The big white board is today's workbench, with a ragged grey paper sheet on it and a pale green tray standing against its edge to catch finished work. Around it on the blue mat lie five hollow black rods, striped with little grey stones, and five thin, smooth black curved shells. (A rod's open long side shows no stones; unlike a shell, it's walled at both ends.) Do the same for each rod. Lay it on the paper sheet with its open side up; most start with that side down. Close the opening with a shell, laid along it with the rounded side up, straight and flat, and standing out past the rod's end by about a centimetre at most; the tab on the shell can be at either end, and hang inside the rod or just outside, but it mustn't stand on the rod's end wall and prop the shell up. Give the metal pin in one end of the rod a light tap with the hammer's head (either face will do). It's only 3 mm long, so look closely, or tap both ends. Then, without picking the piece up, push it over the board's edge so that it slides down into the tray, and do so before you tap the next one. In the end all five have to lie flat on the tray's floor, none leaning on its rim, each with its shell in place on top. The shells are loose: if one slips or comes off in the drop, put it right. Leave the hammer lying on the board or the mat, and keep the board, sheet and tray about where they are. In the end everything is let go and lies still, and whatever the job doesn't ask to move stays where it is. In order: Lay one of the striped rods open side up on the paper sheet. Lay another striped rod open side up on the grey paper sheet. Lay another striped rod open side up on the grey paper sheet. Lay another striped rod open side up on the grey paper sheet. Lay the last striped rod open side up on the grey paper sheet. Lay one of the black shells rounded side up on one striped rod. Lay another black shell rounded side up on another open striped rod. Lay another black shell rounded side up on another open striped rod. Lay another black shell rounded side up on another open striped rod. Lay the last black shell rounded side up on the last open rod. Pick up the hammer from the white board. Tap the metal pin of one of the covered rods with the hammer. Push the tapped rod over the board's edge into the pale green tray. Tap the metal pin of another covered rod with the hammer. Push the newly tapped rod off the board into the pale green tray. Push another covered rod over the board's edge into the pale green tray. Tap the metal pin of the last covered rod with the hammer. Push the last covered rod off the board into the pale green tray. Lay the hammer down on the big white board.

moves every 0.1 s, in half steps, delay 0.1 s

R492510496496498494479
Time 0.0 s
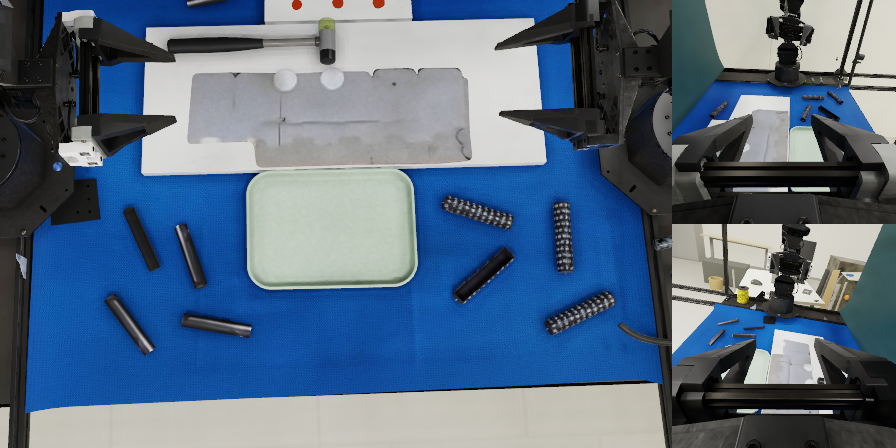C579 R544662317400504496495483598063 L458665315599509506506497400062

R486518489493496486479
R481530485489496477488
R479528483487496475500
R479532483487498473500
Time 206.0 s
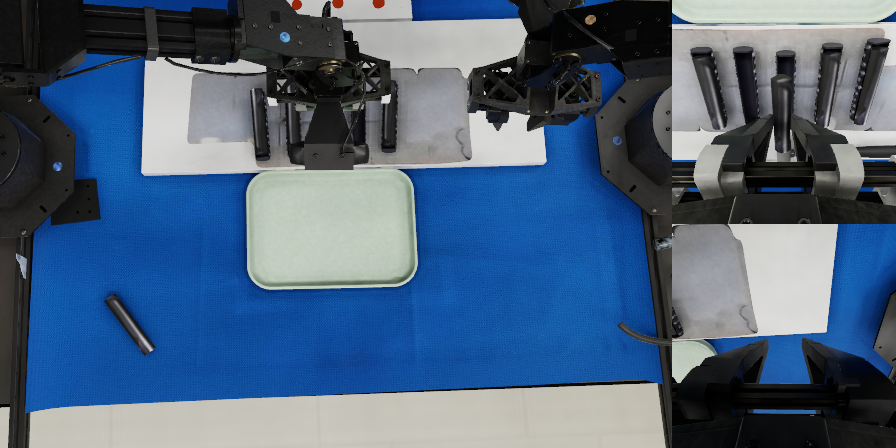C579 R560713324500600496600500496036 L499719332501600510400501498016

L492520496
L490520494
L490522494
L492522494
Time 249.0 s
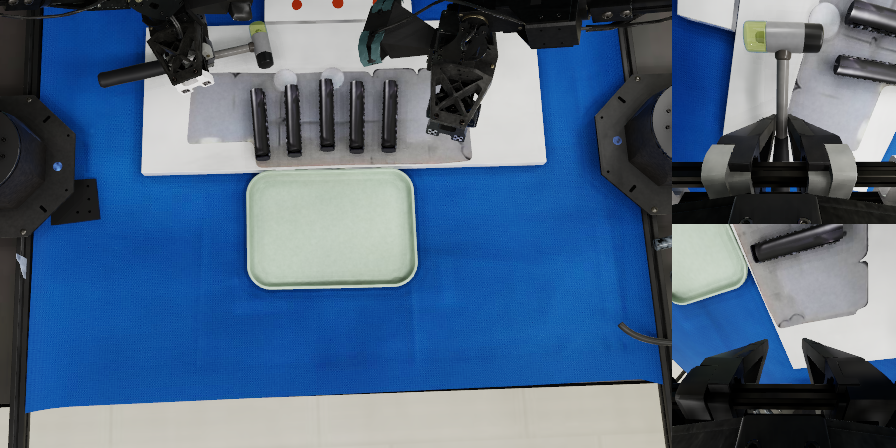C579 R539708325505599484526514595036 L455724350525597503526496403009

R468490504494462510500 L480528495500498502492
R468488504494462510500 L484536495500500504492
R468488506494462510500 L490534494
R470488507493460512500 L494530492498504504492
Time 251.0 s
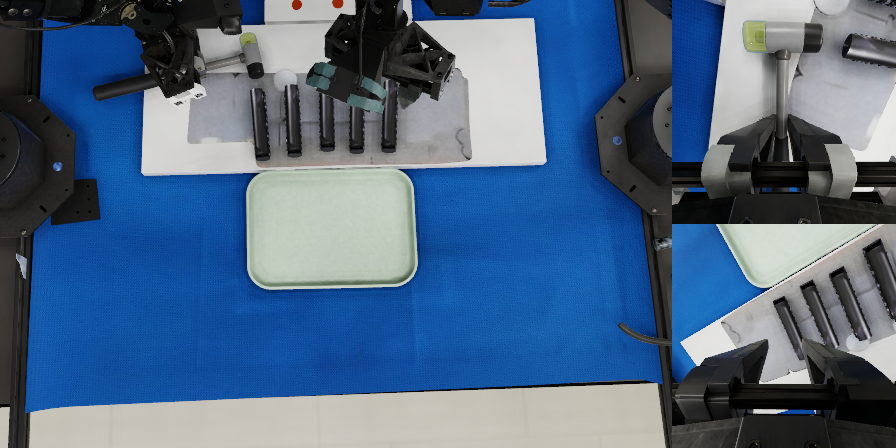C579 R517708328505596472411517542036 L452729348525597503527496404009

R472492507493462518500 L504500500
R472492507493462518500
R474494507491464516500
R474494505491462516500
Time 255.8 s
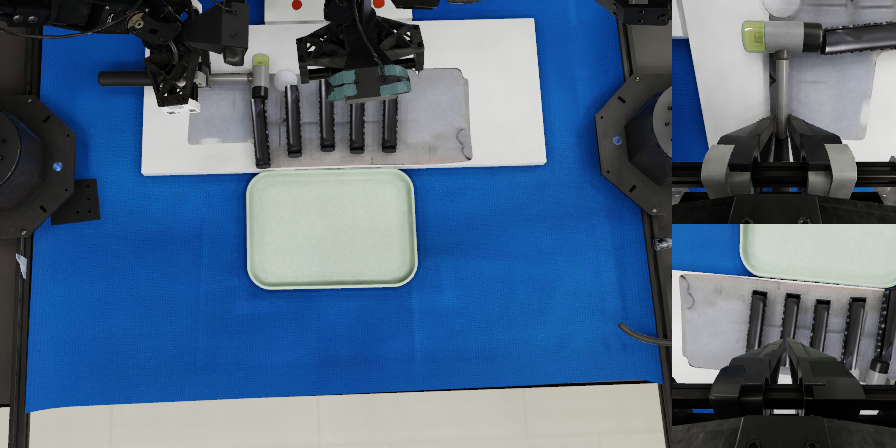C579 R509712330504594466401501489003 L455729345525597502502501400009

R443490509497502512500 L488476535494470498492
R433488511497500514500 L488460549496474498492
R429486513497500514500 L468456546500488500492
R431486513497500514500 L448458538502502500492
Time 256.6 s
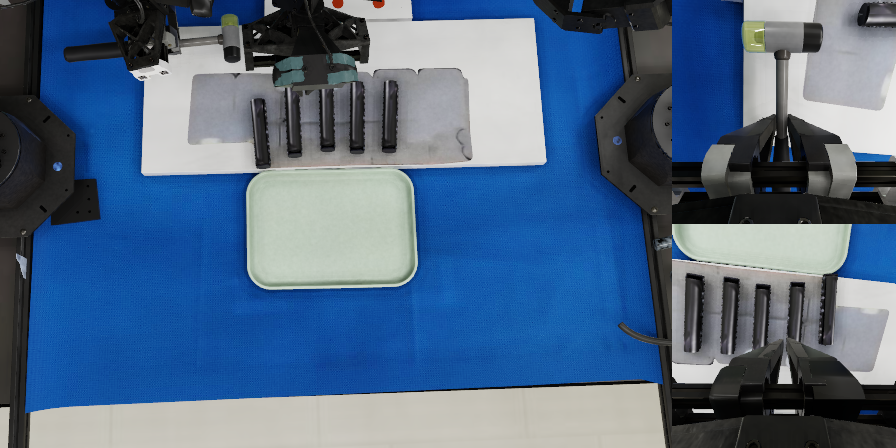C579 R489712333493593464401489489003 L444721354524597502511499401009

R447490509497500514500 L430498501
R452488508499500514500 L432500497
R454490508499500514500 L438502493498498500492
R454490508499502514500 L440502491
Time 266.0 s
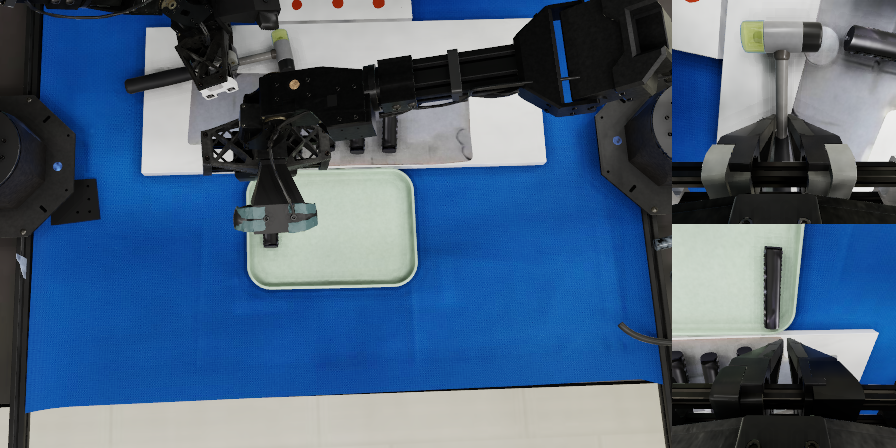C579 R476716306481598490403480490003 L463730350524597501522495403009

L510494500
L510494500
R502496500 L510494500
R502496498 L508494500
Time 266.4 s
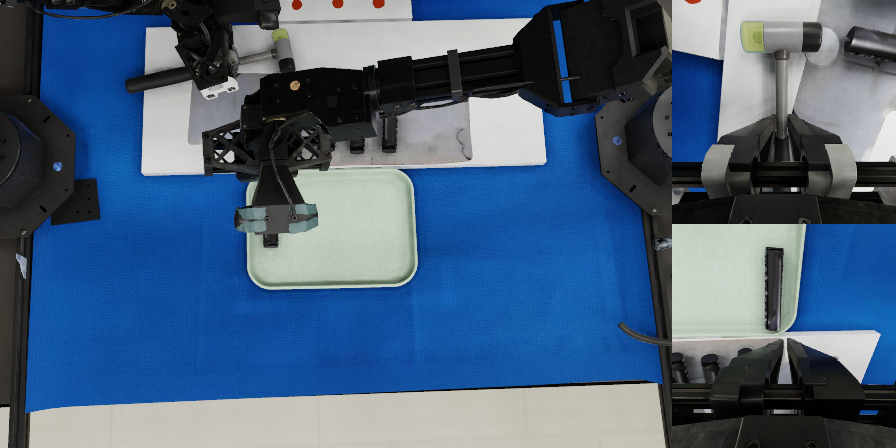C579 R476717306481598490402480490003 L463730350524597501522495403009

R500494500 L508494500
R500492500 L506494500
R500492500 L506494498
R500492500 L506494498
R500494500 L506494500
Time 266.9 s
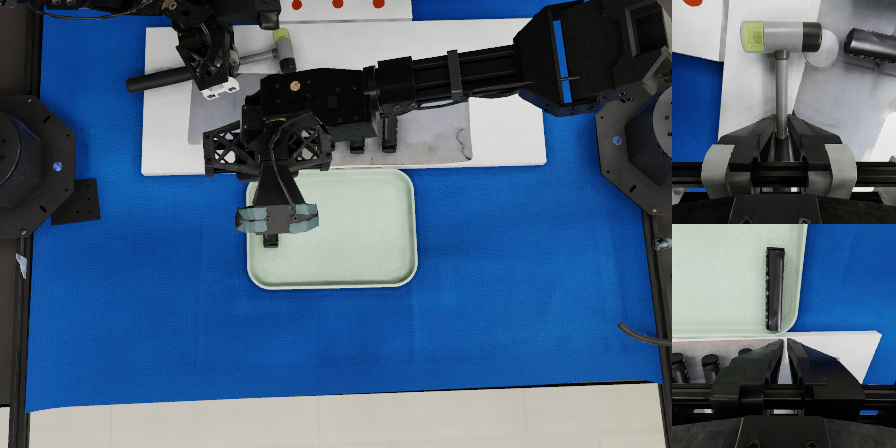C579 R476717306481598490402480490003 L464730350525597501522496403009

R500494500 L504494500
R500494498 L504494502
R500494500 L504494502
R500494500 L504494500
R498492500 L502496500
R498494500 L504494502
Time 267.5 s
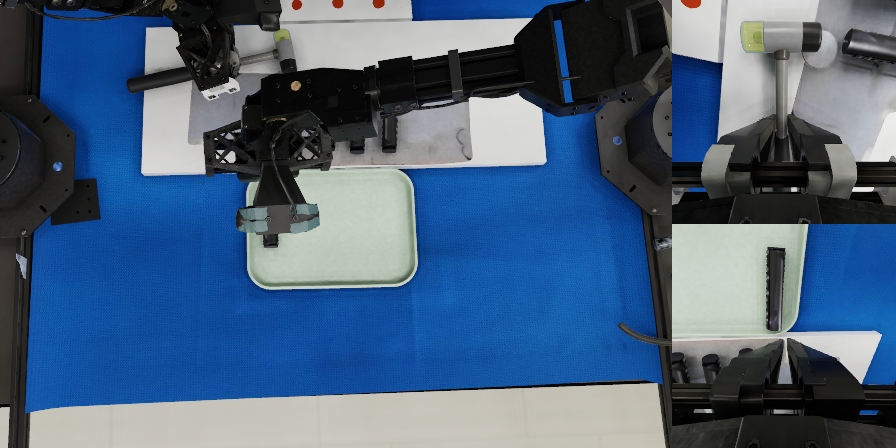C579 R476717306481598490402480490003 L464730350525597502522496402009

R500492498 L504494502
R500494498 L504496500
R498494500 L504494502
R498494500 L504496500
R498494498 L504494502
R498494498 L504494502
R500494500 L504496500
R498494500 L504496500
R498496500 L504496500
R498496498 L504496500
R500496498 L504496500
L508488494504514498492
L513482489508528496492
R498496500 L515484483510540496492
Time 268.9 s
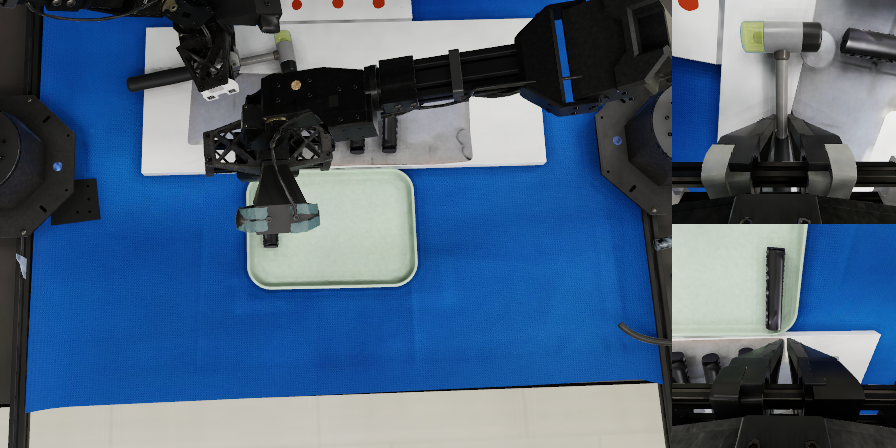C579 R476716306481598490403480490003 L464729350525597502517497402009

R498496500 L513488481510542498492
L509492488506528498492
L506490496504512498492
L502488510498490498492
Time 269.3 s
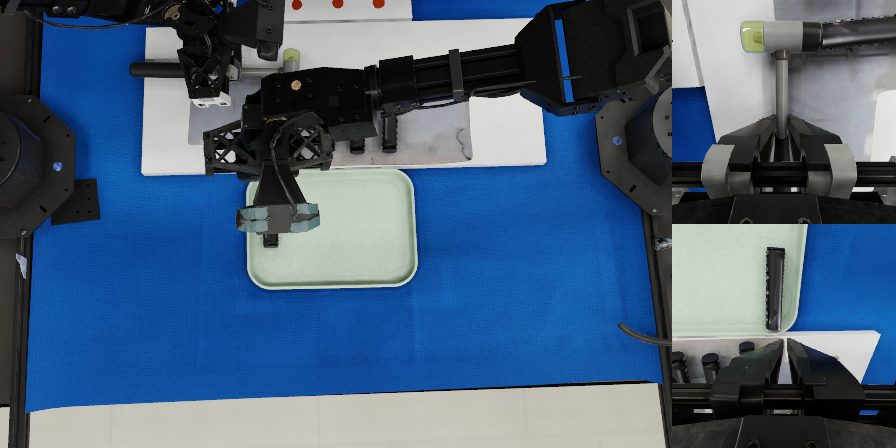C579 R476716306481598490403480490003 L466729347526597501496502400009

L497488520496474498492
L496472534496472498492
L498456550498476498492
R501496516496502496500 L478452549500490498492
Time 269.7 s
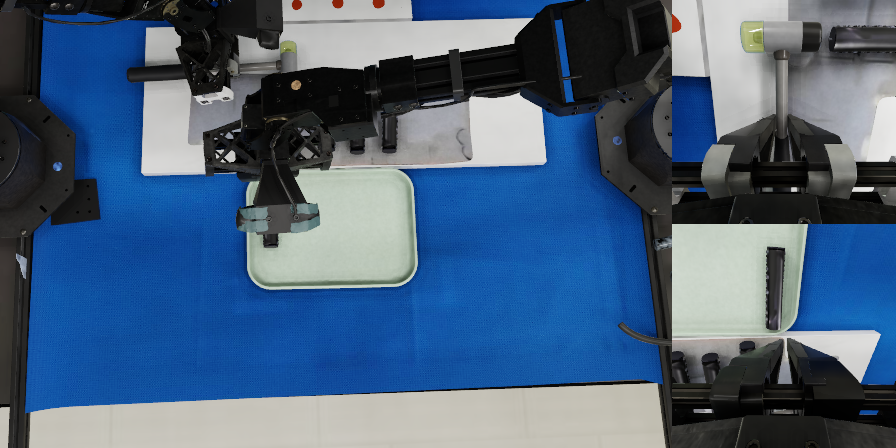C579 R476716306481598490403480490003 L465727349525597501507499400009

R502494534492502492500 L456458540502502500492
R507494558489504487500 L441468529
R512502577487506483500 L433478519500502502492
R514510581487508483500 L431488511
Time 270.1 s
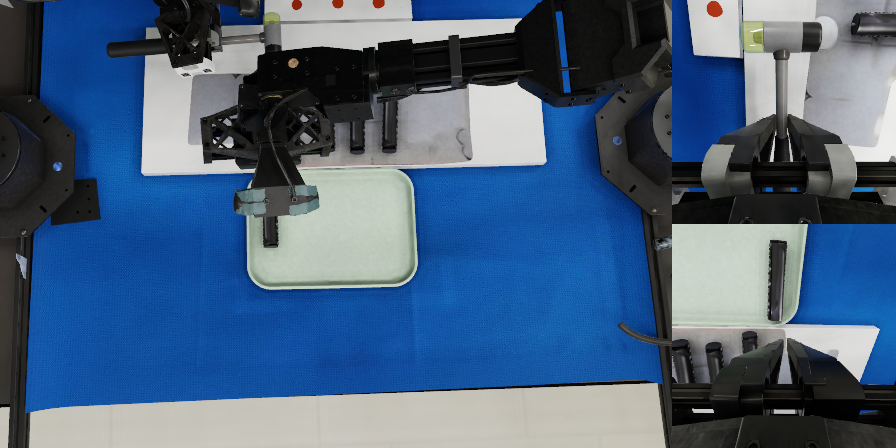C579 R477713310484598486402483490003 L458721355525597502507500400009

R516514573487506483500 L434490507498500500492
R517514561487504483500 L436494503
R519516555485502483500 L438498501498500502492
R520518551485502485500 L442500497
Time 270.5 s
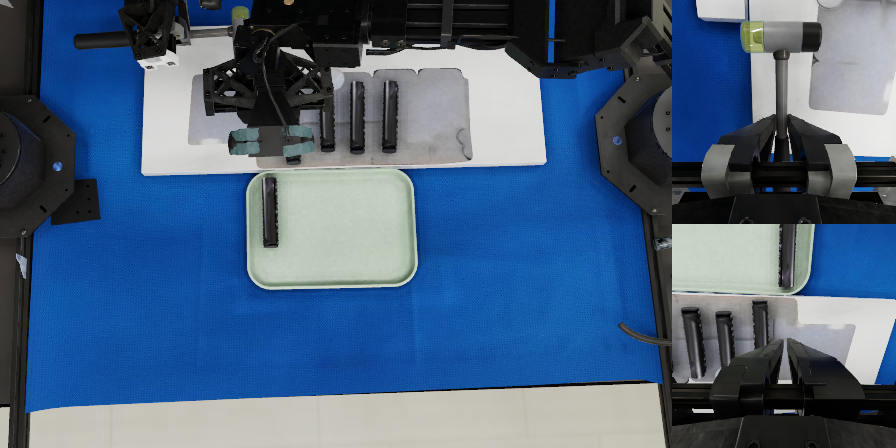C579 R479711322491597479401490493003 L448719356525597502506500400009

R517514553486502489500 L446502493
R518516547486502489500 L450502494
R518518543486500489500 L452504494
R516522537488500489500 L458506492
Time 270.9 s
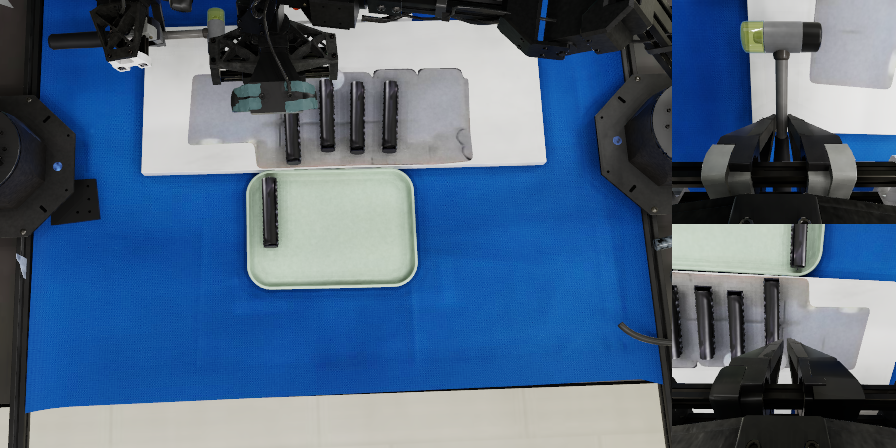C579 R482711330496596472400494493003 L440719356525597502505501400009

R514522535488502491500 L460508490
R515526529490502492500 L466506490
R513526525490500494500 L470506493
R509524516492500494500 L478508491
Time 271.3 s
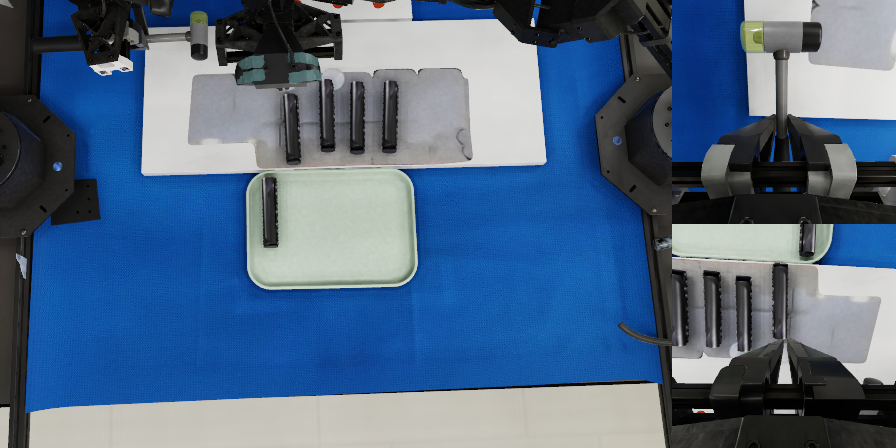C579 R484712335499595467400496493003 L434719355525597502505501400009

R508528510494502494500 L482506495
R506532506496502494500 L484506495
R508534504496502494500 L482506495
R508534506496502494500 L486506493
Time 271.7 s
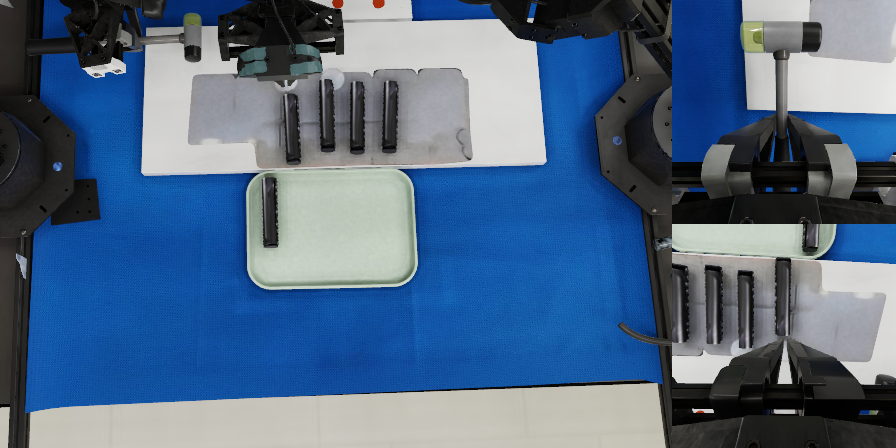C579 R484713336499594466400497493003 L432719354525597502505501400009

R510532504496502494500 L488506495
R510530504496502494500 L492506496
R508526504498500494500 L496504498
R506520502 L500502498498500500492
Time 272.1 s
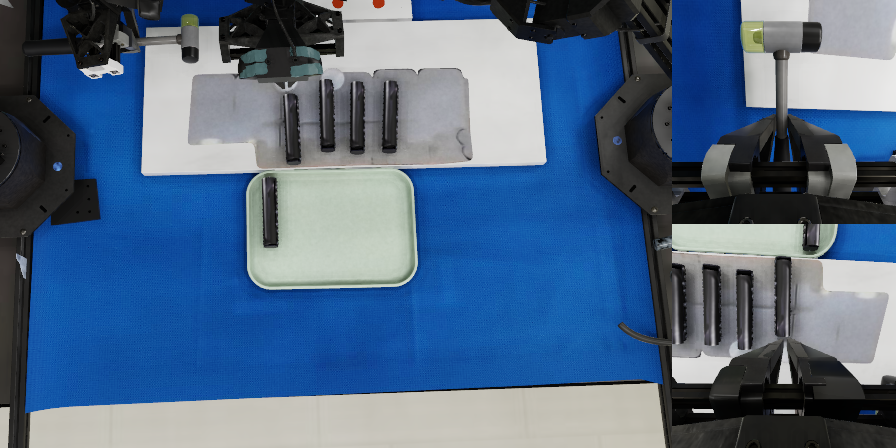C579 R484714336499594466400497493003 L431719354525597502505501400009

R506520504
R506520502
R504518502
R504518502
R504518504
R504520504
R504520504
R506520504
R504518504
R504520502
R504520504
R504520502
R504520504
R504520504
R504520504
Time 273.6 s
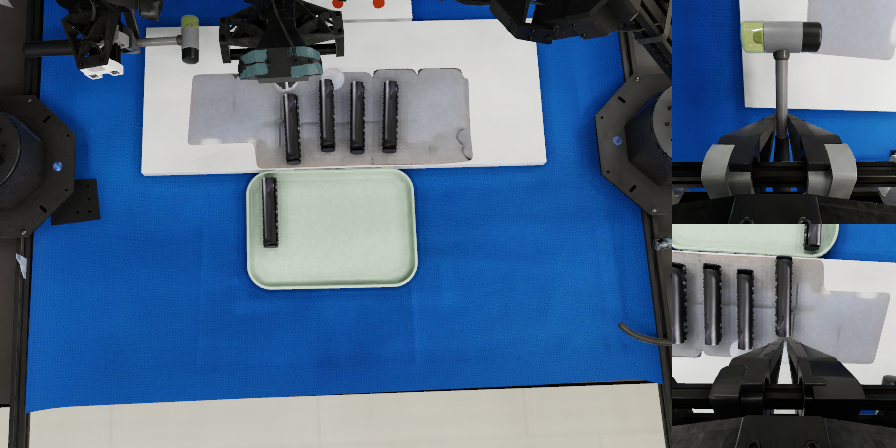C579 R484714336500594466400497493003 L431720354525597501505500400009

R504518504
R506518502
R504514504
R502508502
R502508502
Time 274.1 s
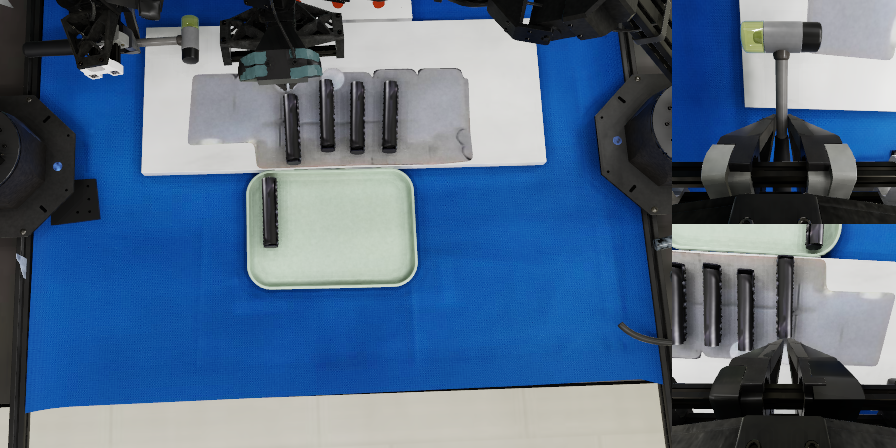C579 R485716336501594465400498493003 L431720354525597501505500400009

R504506504
R502504502
R502506504
R502504504
R502504502
R499514516500502500500
R495522528502502502500
R498542532500502500500
R505558530496502498500
R504548498
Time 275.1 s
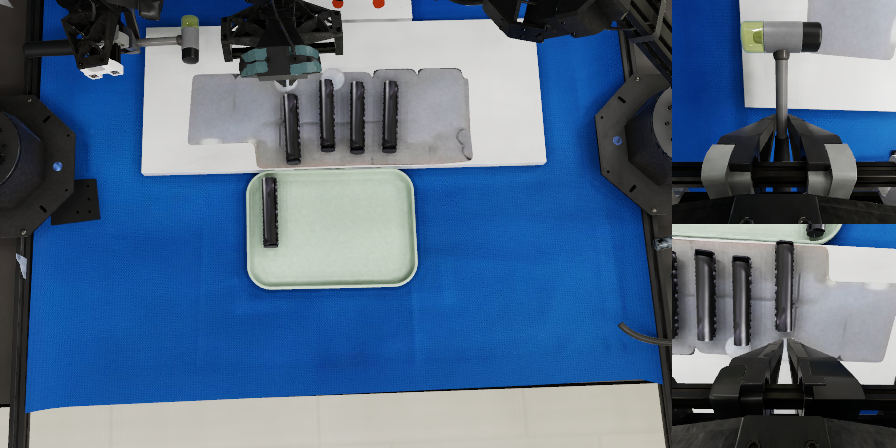C579 R484719339500594466400498493003 L431720354525597501505500400009

R504532468498502500500
R503520446
R503506430
R503492428
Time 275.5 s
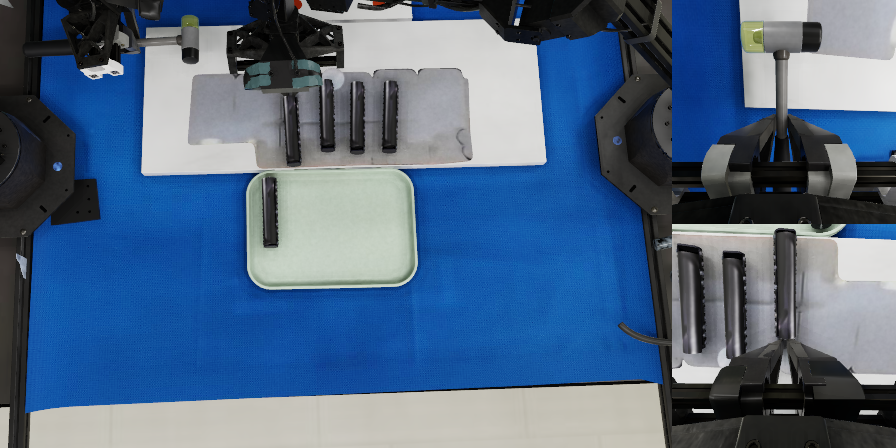C579 R485727338500594465400498494003 L431720354525597501505500400009

R503488434
R505490442
R504490452
R506492456 L518500507498498500492
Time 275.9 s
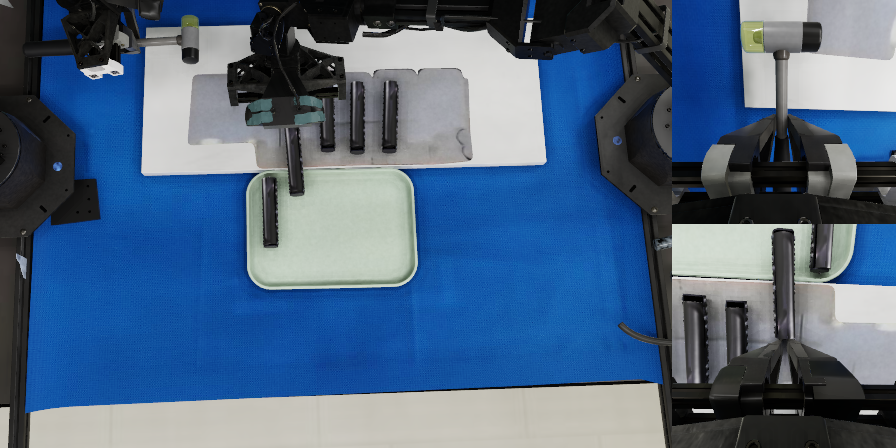C579 R485727326500594465400498494003 L431720354525597501505500400009

R504490456 L537500512498494500492
R504490454 L561496515498494500492
R504490454 L579492514498494500492
R504490466 L560494511
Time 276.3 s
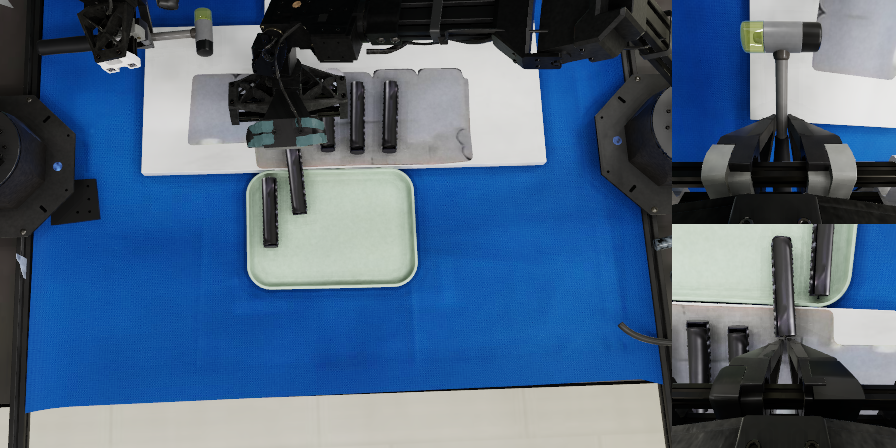C579 R486727320500594465400498494003 L438720356525597501509499400009

R504490468 L560496507500498500492
R504490464 L568496509500496500492
R504490460 L580496504500496498492
R504488456 L582496502500496498492
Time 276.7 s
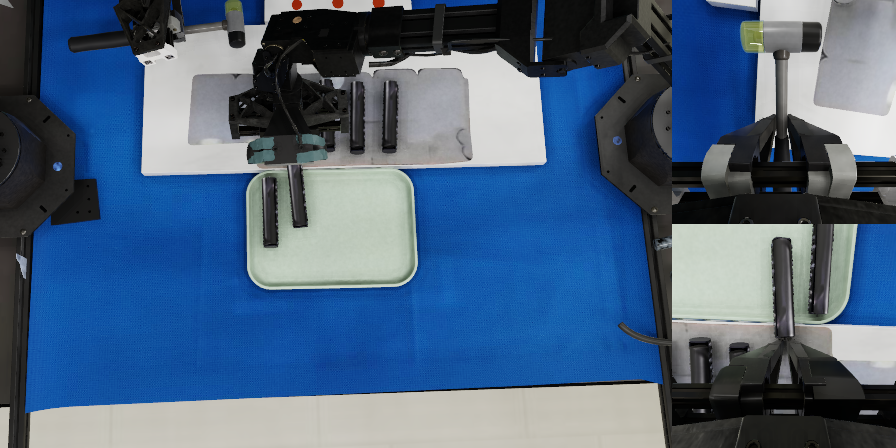C579 R486727315500594465400498494003 L449719358524597501513497401009

R506490462 L576498498500496498492
R506490466 L572500495500496498492
R505490474 L568502493
R505490474 L565504491502498498492
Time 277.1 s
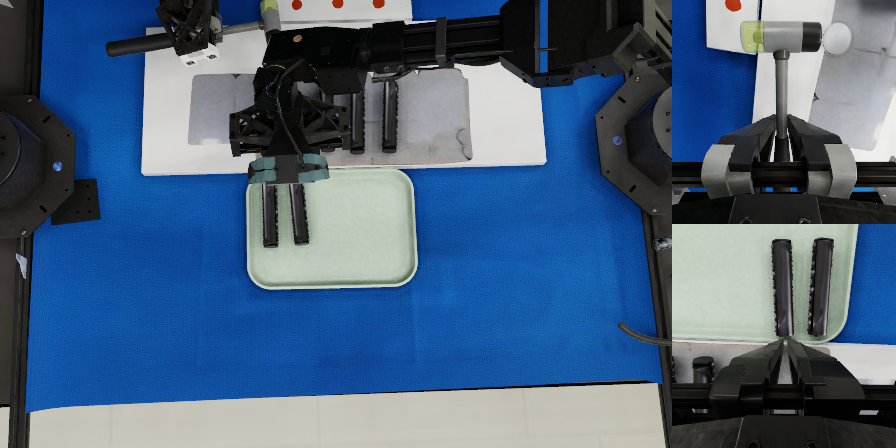C579 R486726310500594465400498494003 L460720358524597501516496401009

R505490482 L559506489502498496492
R503490488 L555506489
R500474502 L549508490500498496492
R497458514502502500500 L547508490
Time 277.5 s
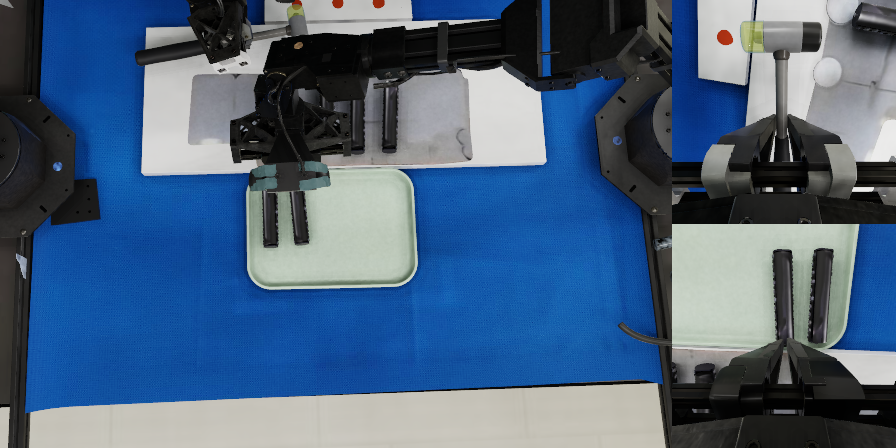C579 R487726308500594465400498493003 L470723356525597501519496402009

R498450506514500501500 L539510490
R496448492524500501500 L535510490
R499452482532500504500 L529510489
R499454474534498504500 L524510491
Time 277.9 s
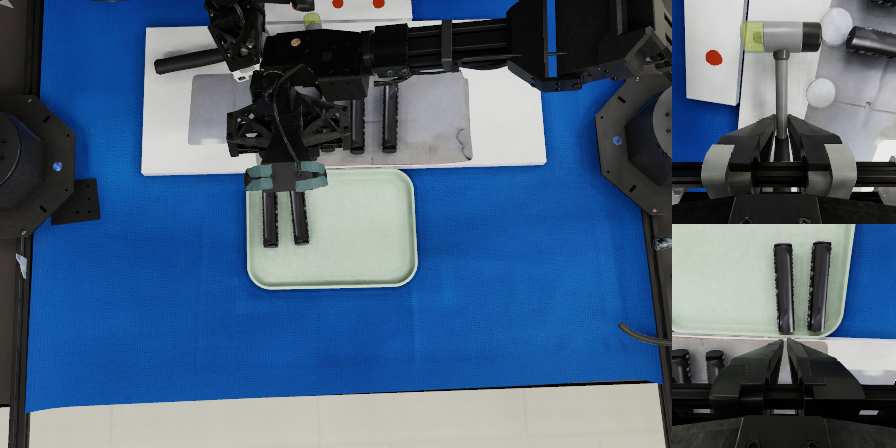C579 R487721309502597474400500495003 L475726355525597501519496402009

R497464482524498505500 L518504493
R496470490516500505500 L508504492
R496474498512502505500 L504504494500502498492
R496474498512502505500 L500506492
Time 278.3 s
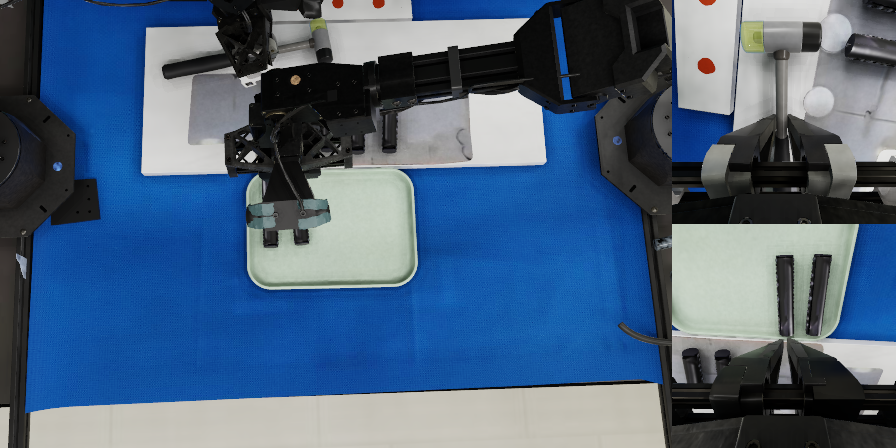C579 R487717306501599488400501493003 L477728354526597501519496402009

R496476496510500504500 L496508490500504502492
R496480492506498504500 L496504490
R498484492 L496502490
R496488496 L498498492
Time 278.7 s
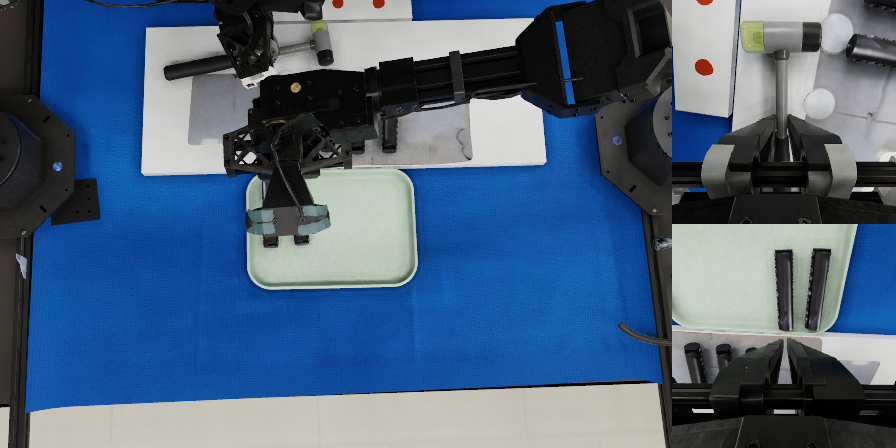C579 R487716306501600493400500493003 L477729354525597501519496402009

R498496498500502502500 L500498494
R500498498 L500496496500502500492
L500496496
L500496496
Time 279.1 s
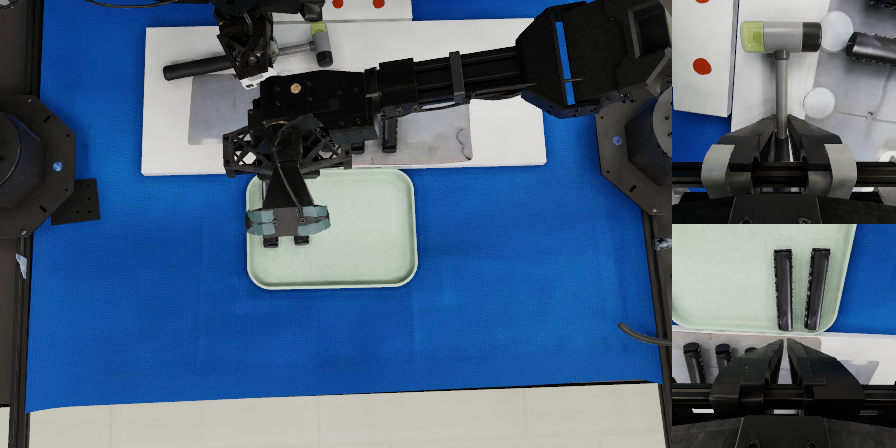C579 R487716306500600493400500493003 L477730354525597500519496402009

R502496498 L502494496
R502496498 L502494498
L502494496
L502494496
R502496498 L502496496
R502496498 L502494498
R500494500 L502494496
R500494498 L502494496
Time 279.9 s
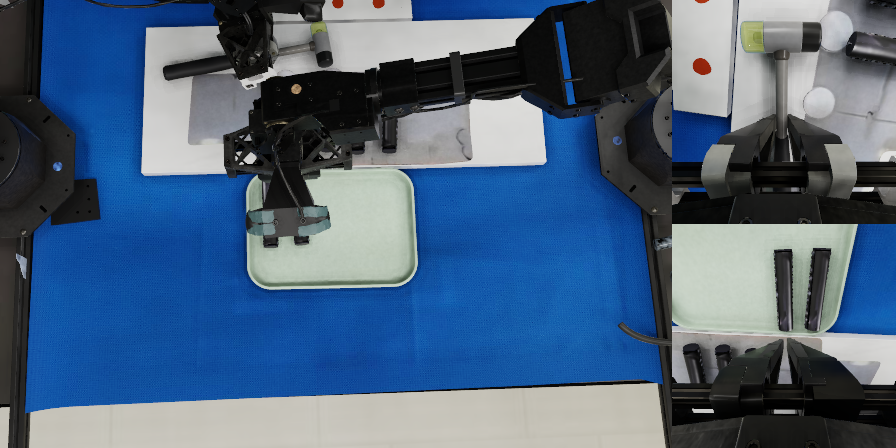C579 R487717306500600493400500493003 L477730354525597500518496402009

R500494498 L502494496
R500494498 L500496496
R502496500 L502494496
L502494496
R500494498 L500496496
L502496496
L502494496
L502494496
L502494496
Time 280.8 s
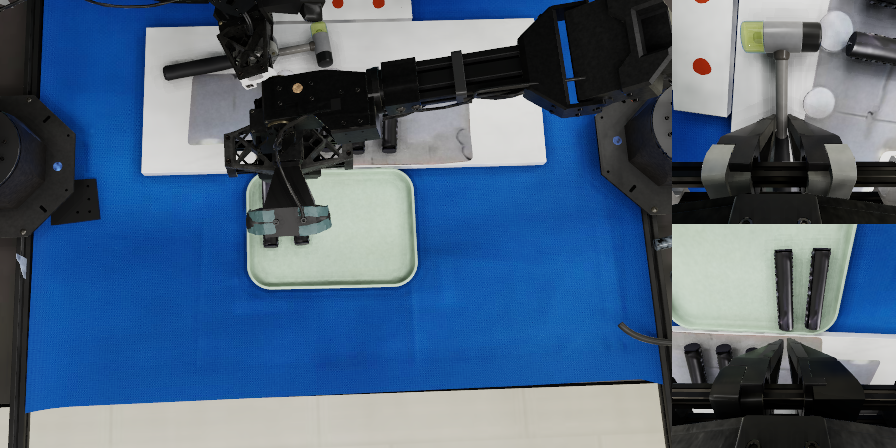C579 R487716306500600493400500494003 L477730354525597500518496402009

L500496498
L502494498
L500496496
L502494498
L500496496
L502496498
L506486494504510496492
L512478493506518496492
L515478489508524494492
L515480487508526496492
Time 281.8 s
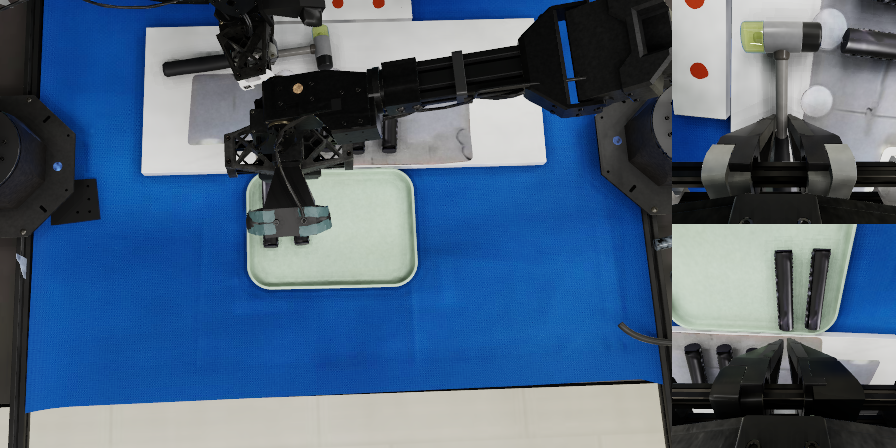C579 R487716306500600493400500494003 L477729353525597500512497401009

L515484485508530496492
L515484483510536496492
L515484489508526494492
L510486492504514496492
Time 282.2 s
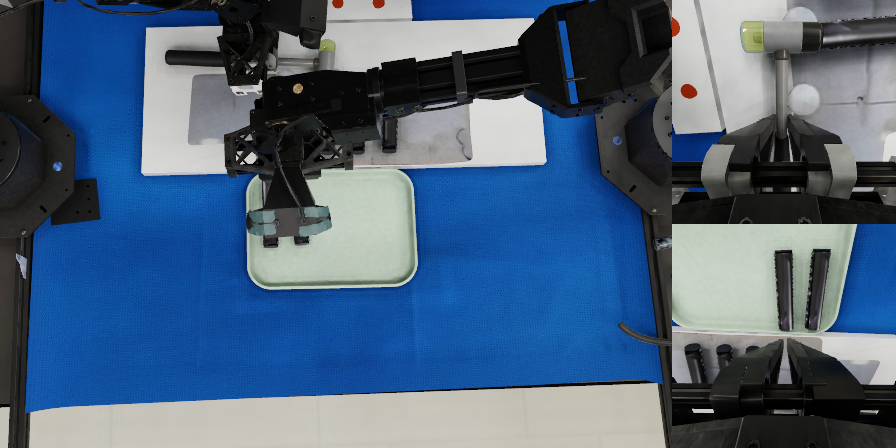C579 R487716306500600493400500494003 L478729350525597499493501400009

L506482508500490496492
L501482520496474496492
L498466534496470496492
L498450546496472496492
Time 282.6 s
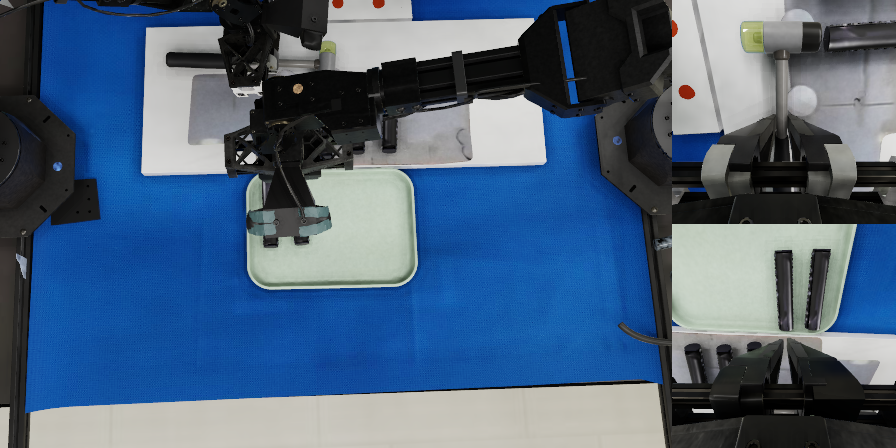C579 R487716306500600493400499494003 L478728351525597499498500400009

R505496518496500498500 L478446543500486496492
R512492539492502496500 L458450534502498498492
R517490563486502493500 L441464523502504498492
R518492583484504493500 L429476515
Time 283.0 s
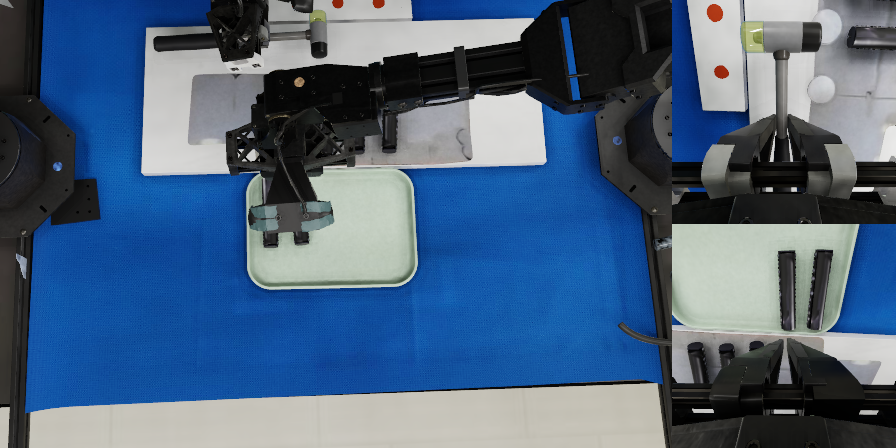C579 R488715308501600490400500493003 L474721357526597501504499400009

R520494585484506495500 L429484511
R520496575484504495500 L434490507502498500492
R521496563484502497500 L436494501
R521496561486502497500 L440498499
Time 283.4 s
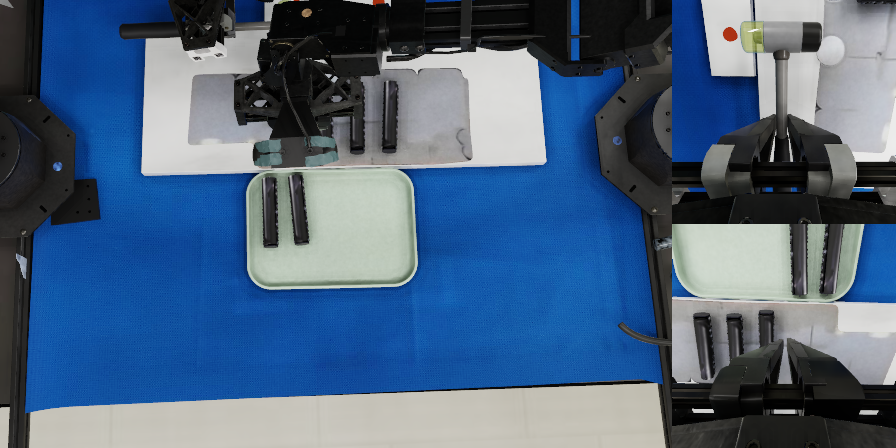C579 R491714321503598481400502495003 L463719359526597501503500400009

R521498557486502499500 L442500495
R521500553486502499500 L446500495
R520502549486502499500 L450502494
R520502545488502499500 L452504494
